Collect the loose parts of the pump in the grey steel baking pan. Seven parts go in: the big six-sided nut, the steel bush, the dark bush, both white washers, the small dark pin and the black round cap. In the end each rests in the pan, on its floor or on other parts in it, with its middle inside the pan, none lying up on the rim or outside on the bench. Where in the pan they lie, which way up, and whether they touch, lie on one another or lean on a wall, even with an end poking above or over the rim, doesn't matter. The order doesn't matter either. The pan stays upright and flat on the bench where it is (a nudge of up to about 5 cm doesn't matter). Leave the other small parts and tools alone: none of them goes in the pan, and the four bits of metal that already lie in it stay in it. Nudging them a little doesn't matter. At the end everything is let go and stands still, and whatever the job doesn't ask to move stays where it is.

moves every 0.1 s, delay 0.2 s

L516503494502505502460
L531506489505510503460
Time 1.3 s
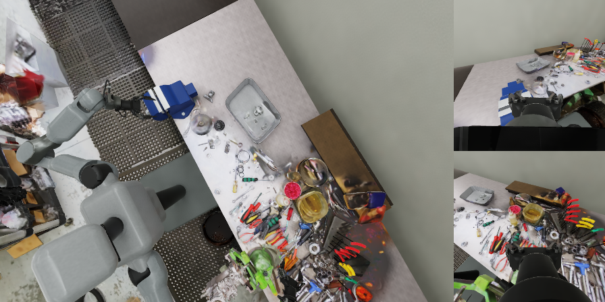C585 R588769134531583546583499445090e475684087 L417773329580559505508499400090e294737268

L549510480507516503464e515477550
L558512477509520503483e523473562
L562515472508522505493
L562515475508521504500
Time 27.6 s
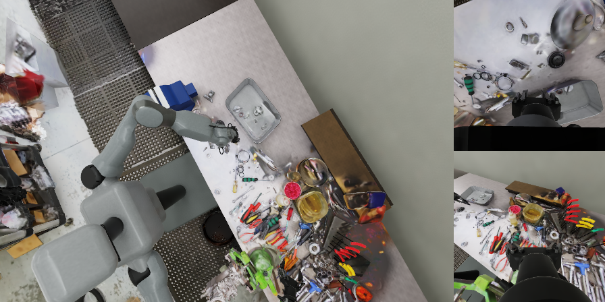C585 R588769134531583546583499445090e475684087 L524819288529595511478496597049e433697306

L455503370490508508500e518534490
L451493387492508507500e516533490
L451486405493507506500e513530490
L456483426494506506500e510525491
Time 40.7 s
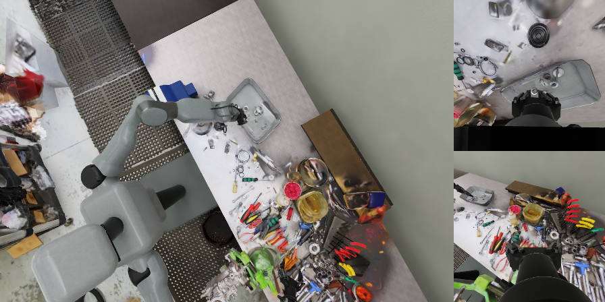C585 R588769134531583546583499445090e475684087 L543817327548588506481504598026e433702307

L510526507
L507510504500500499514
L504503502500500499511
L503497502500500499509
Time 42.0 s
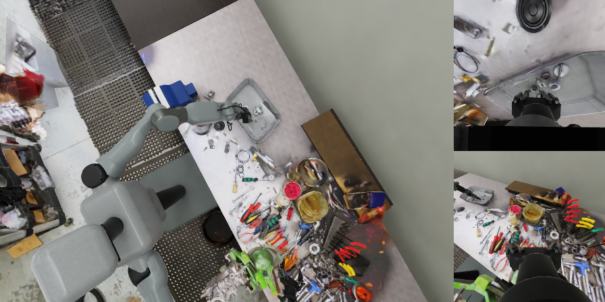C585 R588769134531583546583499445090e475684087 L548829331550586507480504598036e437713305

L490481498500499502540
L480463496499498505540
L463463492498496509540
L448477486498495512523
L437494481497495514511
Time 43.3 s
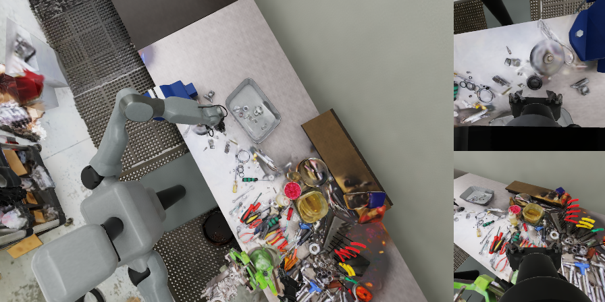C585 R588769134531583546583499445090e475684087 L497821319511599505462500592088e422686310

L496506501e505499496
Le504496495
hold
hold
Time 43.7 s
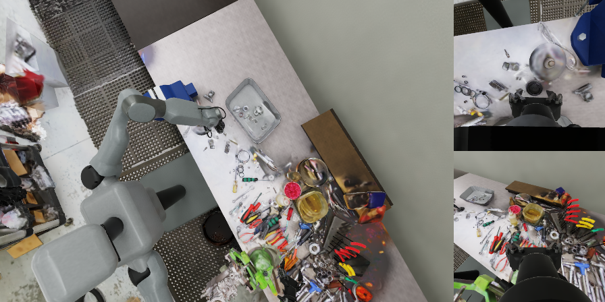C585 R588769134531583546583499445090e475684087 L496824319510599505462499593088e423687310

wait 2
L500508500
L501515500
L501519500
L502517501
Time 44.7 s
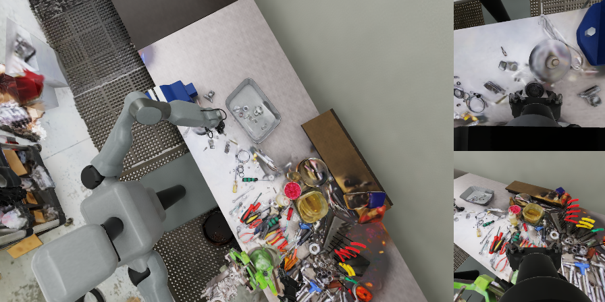C585 R588769134531583546583499445090e475684087 L496832318510599505462500592088e427691308

L500506500500500500472
L500503500500500500472
L498504499500500501479
L495503498500500501491e504498495
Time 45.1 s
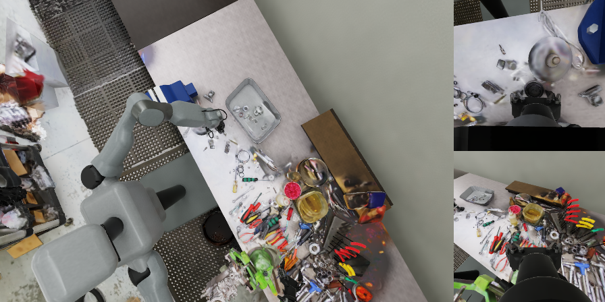C585 R588769134531583546583499445090e475684087 L497833319511599505461499592069e429692307

L496500498500500501491e503495495
L495497498500501501491
L497498499
hold
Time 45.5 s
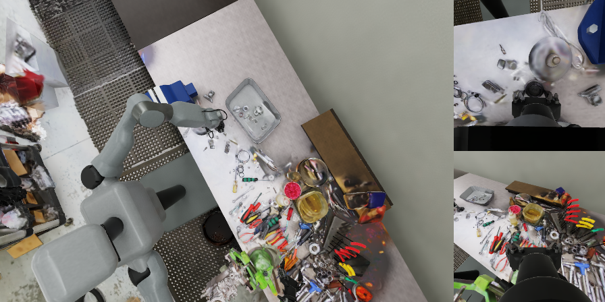C585 R588769134531583546583499445090e475684087 L497833319510599505462499592069e429691306

hold
hold
L499484500
L499469500
L509452501499496495490
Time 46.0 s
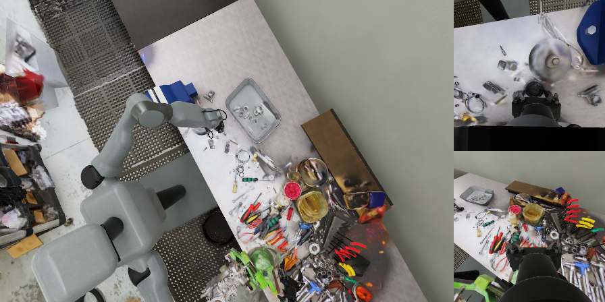C585 R588769134531583546583499445090e475684087 L496831319509599505462499593069e427688306

L514447499497493491490
L535462497496492488490
L553480495496491487490
L561494495496491487490
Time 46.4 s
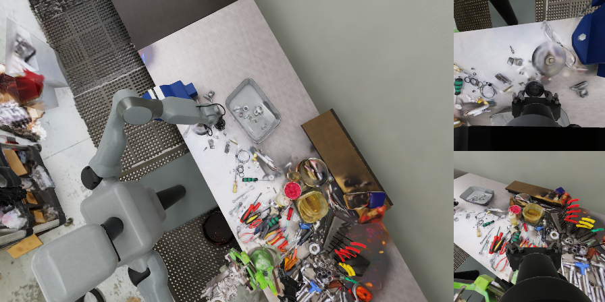C585 R588769134531583546583499445090e475684087 L503812319520598503455507589069e423681306

L563497497497491486490
L564499497496490486490
L564500496496490486490
L564501497496491486490
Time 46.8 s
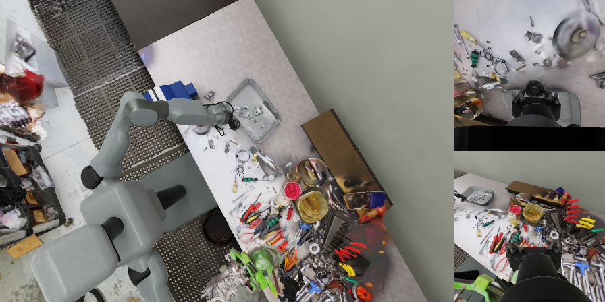C585 R588769134531583546583499445090e475684087 L527811316538593501446521581069e428687305

L564503496496491486490
L552518499496491488490e517545499
L540532499496492489490e514551500
L520535501498495494490
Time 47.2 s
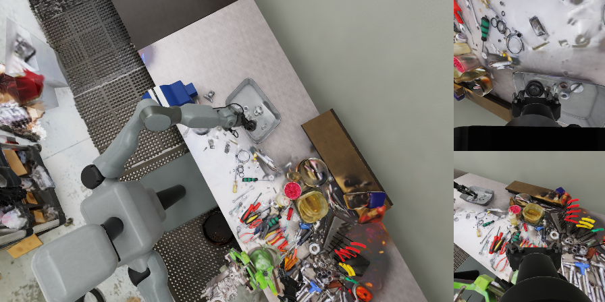C585 R588769134531583546583499445090e475684087 L554815315556583502441538571069e437702303

L511528500
L507511500500500499514
L503504501500500500513
L502499501500500500510e497505503
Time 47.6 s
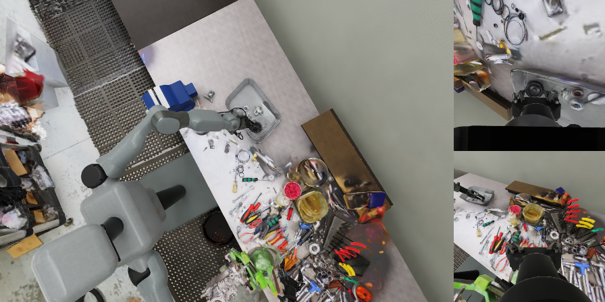C585 R588769134531583546583499445090e475684087 L557825315558581503440541569071e440712302

Le497505504
hold
hold
hold
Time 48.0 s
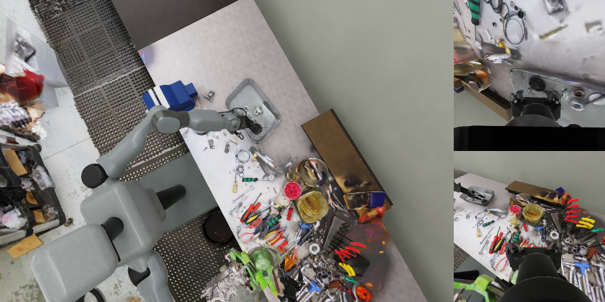C585 R588769134531583546583499445090e475684087 L558825315559581503440541569081e440714303

hold
R494504515500500500460 L495479499
R487508530500500500460 L489460499
R478513550499498501470 L478447497500500502500
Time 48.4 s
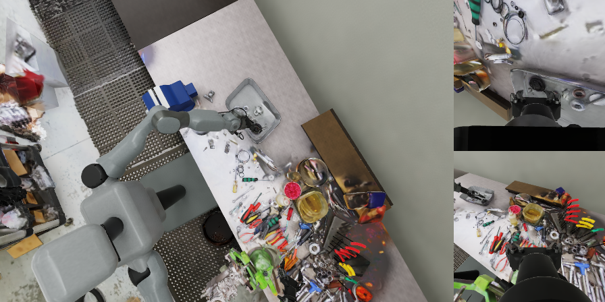C585 R588770135532583546583499444081e475684087 L556824315558582503440540569081e438710304

R474516559497496501489e504481515 L465450492499499506500
R470517567494494502500e510473527 L450468487498499508500
R470519564491494502500 L441483486499500508500e460470519
R470520565492494502500 L433497485499500509500e458479519
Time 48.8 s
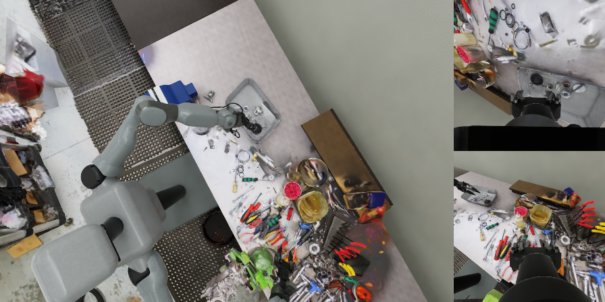C585 R580776157530585544584498447051e476680091 L544803314553584504437537568081e427696309

R470521566493493503500e521474548 L435497482498500508500
R475524566492493503500e525472562 L436497482499500508500
R482526564490493502500 L434499484499499509500
R488531566491493502500 L437499484499499509500
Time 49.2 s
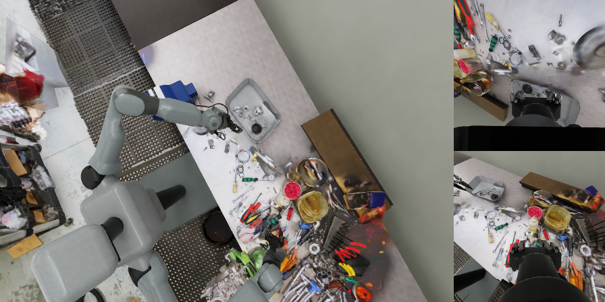C585 R570783182525589538588496453051e484672108 L518802310543590504431530566081e412686315

R494534565492494502500e530498579 L441499486499500508500
R502538563492494502500e528505587 L455499489499500506500e471495507
R509540561491493501500 L466499491499500504500e477499506
R512544559491494502500 L483499494
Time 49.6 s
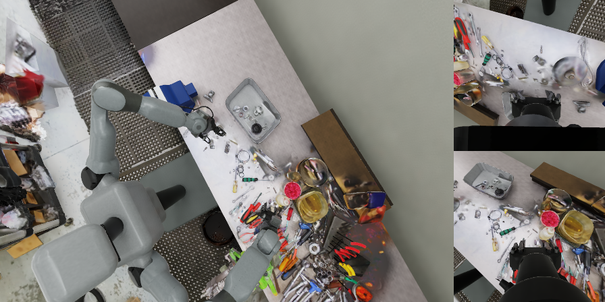C585 R568795207520593530591494459051e495671135 L495802306532595503427522565081e400681318

R513548556492494502500 L494499498
R512549547495496501500e514542567 L499500500
R509549537497498501500e510543553
R506539520497498500500
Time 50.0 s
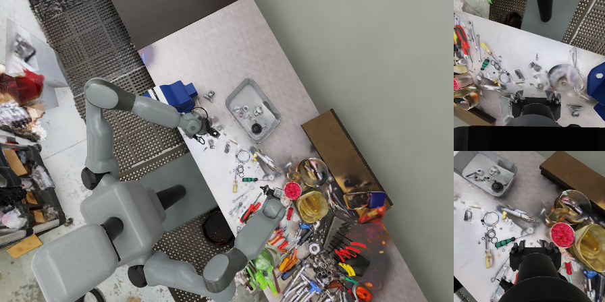C585 R575813230516596523594492466051e503684163 L491802305531595503427522565081e395681319

R503529511
R501514505
R500505503
R500500502
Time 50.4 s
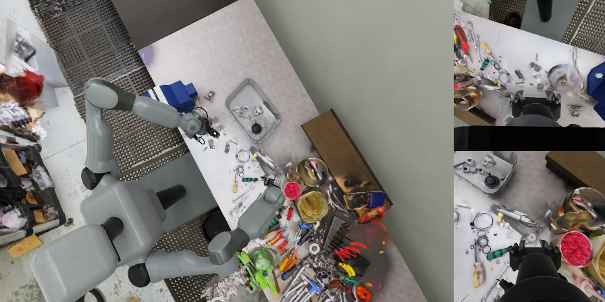C585 R576823234516597521594492468051e505692172 L491802305531595503427522565081e395681319

R499500502
R499500502
R499500502
hold
hold
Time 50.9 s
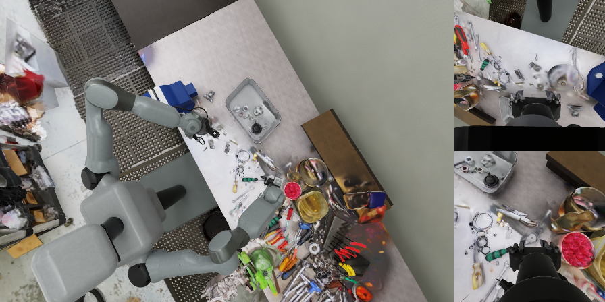C585 R576822234516597521594492468051e506693172 L491802305531595503427522565081e395681319

hold
R501509500
R502517501
R502522500
R502520501
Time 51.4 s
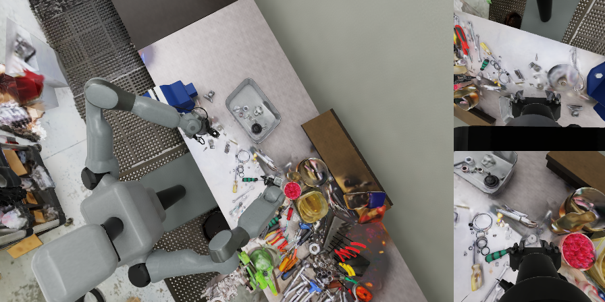C585 R577825235516596521594492468051e506695173 L491802305531595503427522565081e395681319

R502514502
R502510502
R502508502
R501508501
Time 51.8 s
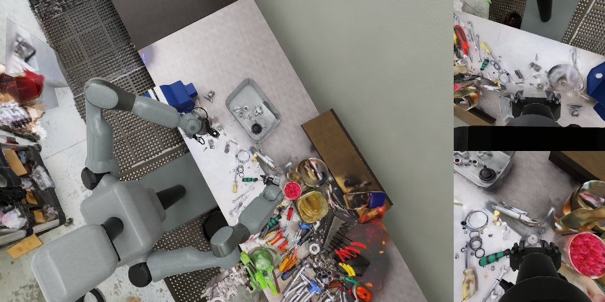C585 R577831235515597521594492468051e507700175 L491802305531595503427522565081e395681319

R501506500500500501475
R500505499500501501475
R499505497500501500482
R498504497499500500490
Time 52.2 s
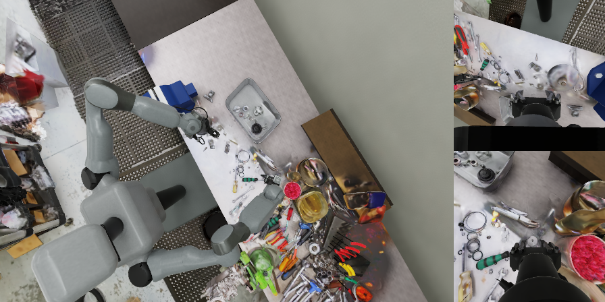C585 R578832236515596522594492468037e507702175 L491802305531595503427522565081e395681319

R497502496499500501490
R497499496499500501490
R498499496
R499499497
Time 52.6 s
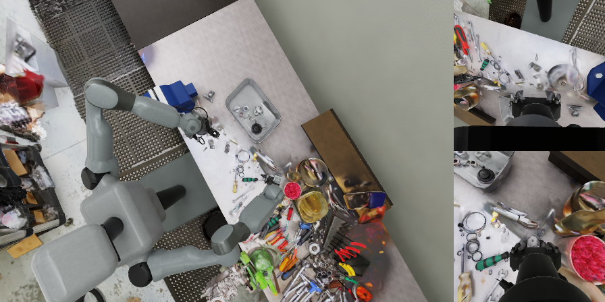C585 R578832236515596522594492468037e507702175 L491802305531595503427522565081e395681319

R500499497
R501500497
R501500497
R502499497
R501500498
hold
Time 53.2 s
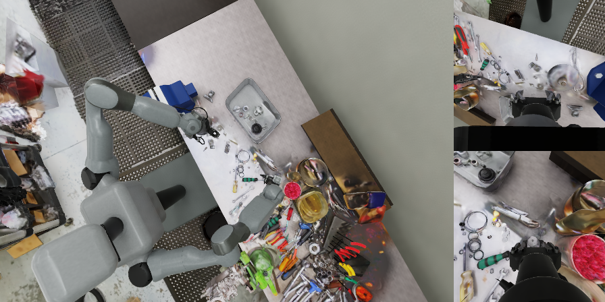C585 R577832236515597521594493468037e507701175 L491802305531595503427522565081e395681319

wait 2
R499488500
R497476501
R495461507506501499490
R492453512511502498490
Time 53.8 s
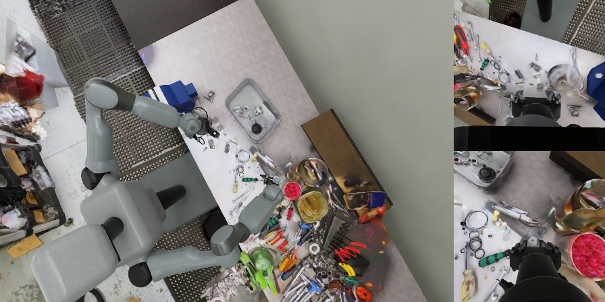C585 R576829235515597520594493468037e507697173 L491802305531595503427522565081e395681319

R486456524518503497490
R483461537524504496490
R477476542525504497490
R477485543525504498490
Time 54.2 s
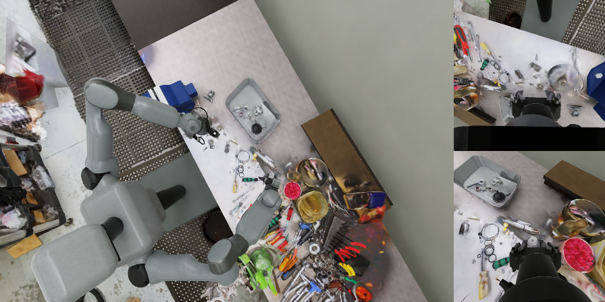C585 R573812245521588542593495463037e506688164 L491802305531595503427522565081e395681319

R479492538521503499490
R482496531517503499490
R489499517509502500490
R493502506
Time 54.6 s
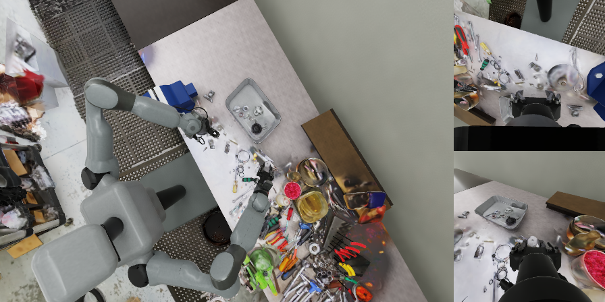C585 R567806261528571565591503458037e507688155 L491802305531595503427522565081e395681319

hold
R500499502
hold
R498500507e501504501
R493503521501498499490e504511506
R487506539501496498490e506522513
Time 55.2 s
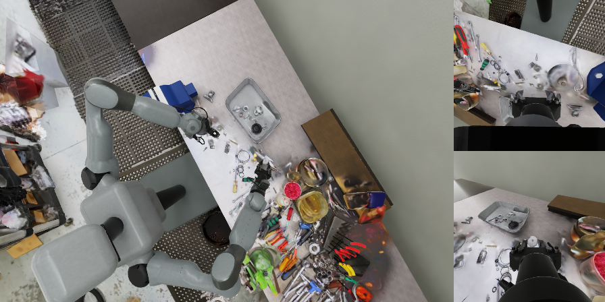C585 R565807263527570566590505458037e508692155 L491802305531595503427522565081e395681319

R480510555502495499490e508533519
R475509567504495499490e508543522
R475510569504497499490e507550524
R477509566505499500490e504554523
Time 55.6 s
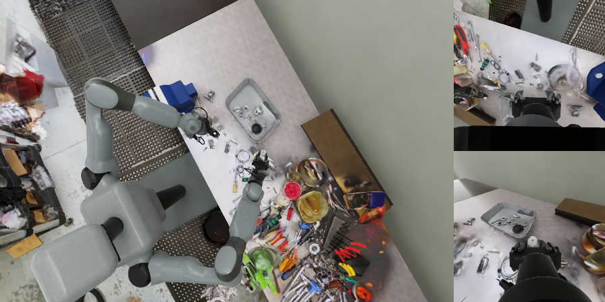C585 R560809282526567569593502463037e510702160 L491802305531595503427522565081e395681319

R482508559505502502490e501554522
R488510547505504503490e498552519
R492510536504505503490e496545515
R496511523503505502490e495536511
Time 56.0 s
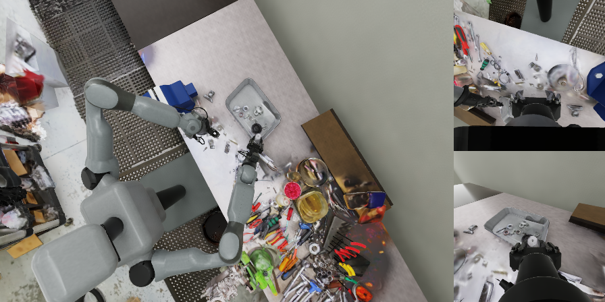C585 R555811304527563572592504461037e511720168 L491802305531595503427522565081e395681319

R497507514502503502490e496522506
R497504506e498510503
R499500502
hold
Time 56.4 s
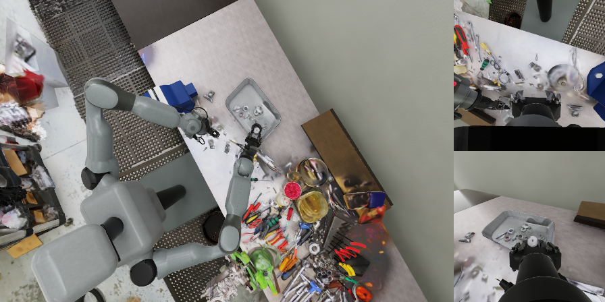C585 R554815310529563572590508457037e510731171 L491802305531595503427522565081e395681319

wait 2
R501511506
R502522510
R500525511
R498522509
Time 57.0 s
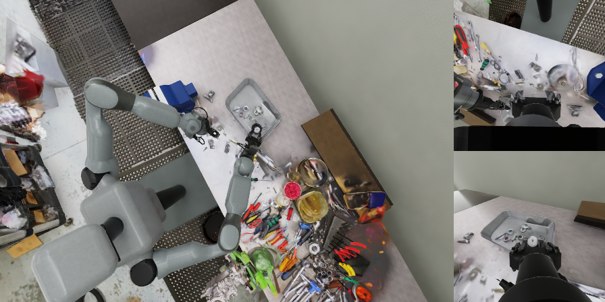C585 R555818312530562573590508457037e509733173 L491802305531595503427522565081e395681319

R499512505500500500514e496499512
R499506502500500500511e498493508
R500500501500499499509
R501497501
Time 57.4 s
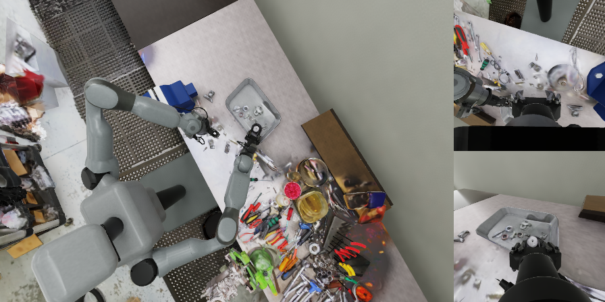C585 R554824313529563572590508457046e507736178 L491802305531595503427522565081e395681319

hold
hold
hold
R498486496
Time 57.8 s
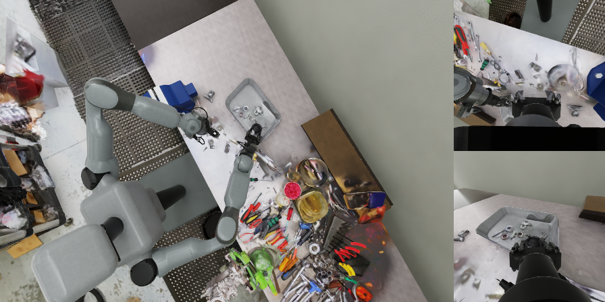C585 R554824314529562573590508457047e507734178 L491802305531595503427522565081e395681319

R497473492
R496461482
R494456475
R492462472
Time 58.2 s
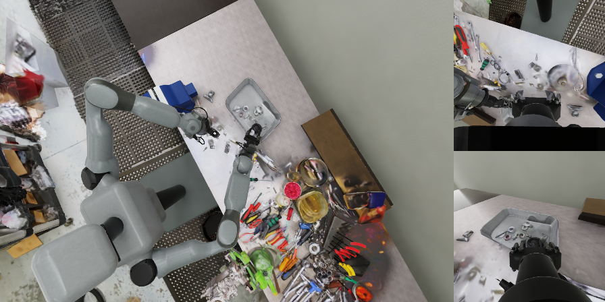C585 R552816311529562573590508458047e509729173 L491802305531595503427522565081e395681319

R493467472e507471468
R494477477e504477475
R497483482
R499492490
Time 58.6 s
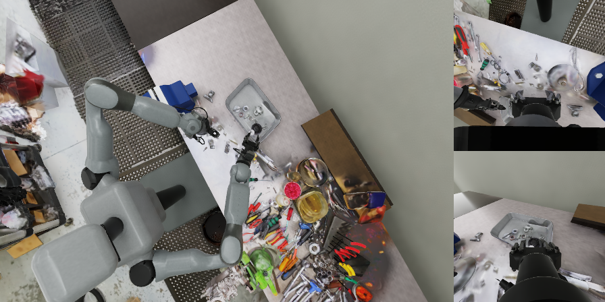C585 R548803301529562573590508458047e512720162 L491802305531595503427522565081e395681319

R501498495
R502500497
R501501498
hold
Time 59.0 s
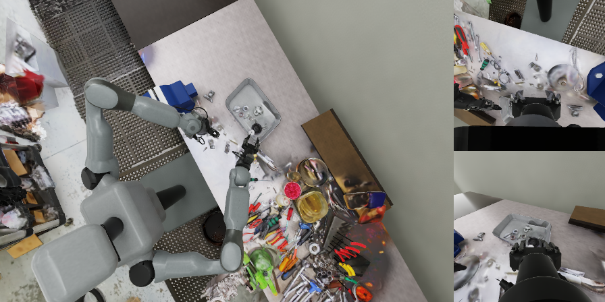C585 R548801299529562573590508458047e513717158 L491802305531595503427522565081e395681319

hold
hold
hold
hold
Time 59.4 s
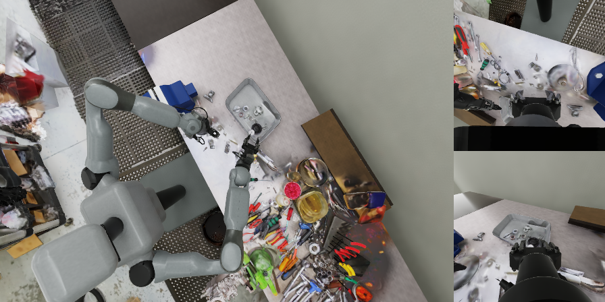C585 R548801299529562573590508457047e513717158 L491802305531595503427522565081e395681319

hold
hold
hold
hold
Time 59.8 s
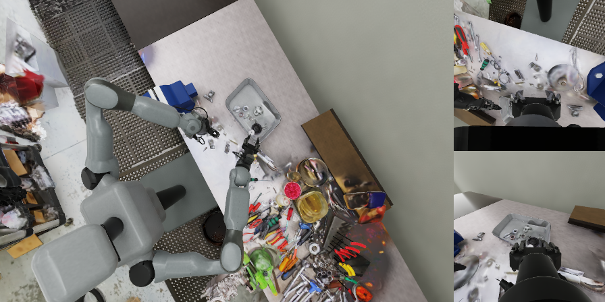C585 R548801298529562573590508457047e513717158 L491802305531595503427522565081e395681319

hold
hold
hold
hold
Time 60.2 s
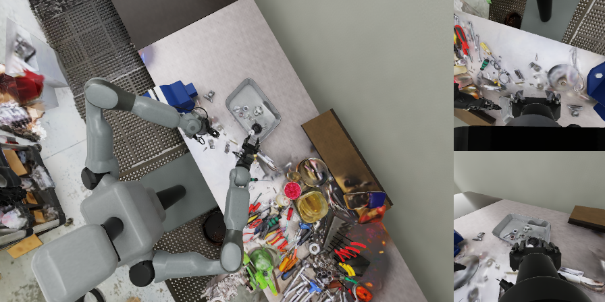C585 R548801298529562573590508457047e513717158 L491802305531595503427522565081e395681319

done
